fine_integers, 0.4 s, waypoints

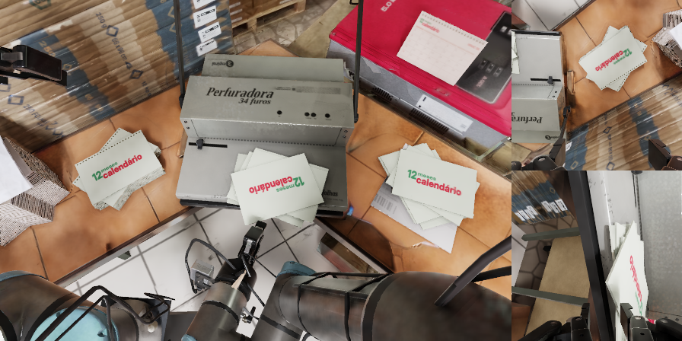R 240 28 69, 83 -26 -50, 47 -16 87, 36. L 372 371 421, 45 3 -89, -3 100 2, 87. Camera 76 -3 768, 42 7 -91, 7 -100 -4
24004,2849,6881,17708,12842,7532,3644,37157,37089,42098,-284,26713,322,8733

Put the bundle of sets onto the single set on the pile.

28014,1563,6719,17667,12855,7503,3621,37158,37088,42099,-284,26713,322,8737
